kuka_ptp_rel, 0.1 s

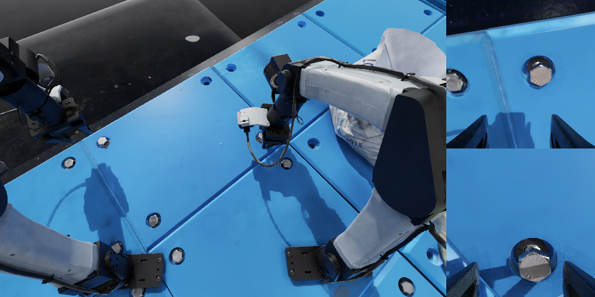R joints 15 113 77 -55 -10 -76, 335 -130 28, -5 17 -98, 100 2 -5, 63. L joints 21 109 86 -68 0 -7, 327 376 87, -1 0 -100, 47 -88 0, 47. Camera 67 13 566, 40 -3 -92, -4 -100 2

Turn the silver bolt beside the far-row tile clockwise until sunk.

R: PTP_REL {A1 0.59, A2 0.32, A3 -0.57, A4 0.87, A5 1.29, A6 -1.65}
R: GRIP(64.1)
L: GRIP(48.3)
